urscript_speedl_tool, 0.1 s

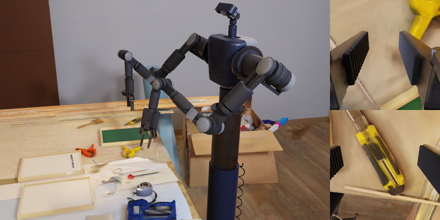R -218 773 2141, 1 100 -1, -34 2 94, 74. L -105 821 1716, -20 98 -1, -94 -19 29, 34. Camera 868, 0 34 94, 100 0 0

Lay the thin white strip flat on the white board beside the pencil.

speedl(in_tool([0.000, 0.000, 0.000, 0.00, 0.00, 0.00]), a=5) # right
rq_move(3) # right
speedl(in_tool([-0.012, -0.131, -0.013, 0.37, -0.14, -0.85]), a=5) # left
rq_move(134) # left
